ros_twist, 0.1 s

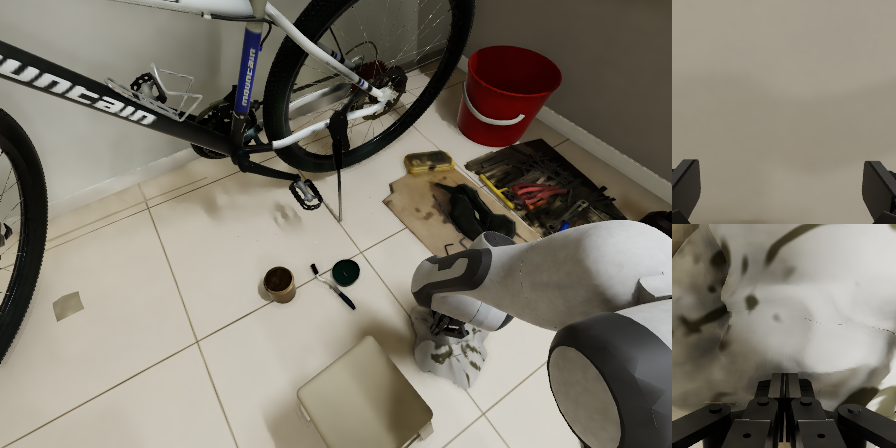R 338 -434 38, -7 23 -97, -100 -1 7, 1. L 330 306 303, -1 0 -100, -100 0 1, 85. Camera 207 -72 903, 50 -28 -82, -48 -87 0

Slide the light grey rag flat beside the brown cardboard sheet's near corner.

right_twist: {linear: {x: 0.106, y: 0.060, z: -0.007}, angular: {x: 0.00, y: 0.04, z: -0.01}}
right_gripper: {position: 0.000}
left_twist: {linear: {x: 0.000, y: 0.000, z: 0.000}, angular: {x: 0.00, y: 0.00, z: 0.00}}
left_gripper: {position: 0.085}
